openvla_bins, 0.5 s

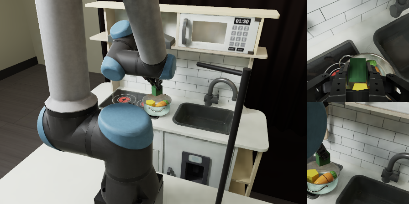R 11 -69 959, 40 57 72, 64 39 -66, 25. Camera 520, 1 -87 -49

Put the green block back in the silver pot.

128 139 134 123 124 132 0
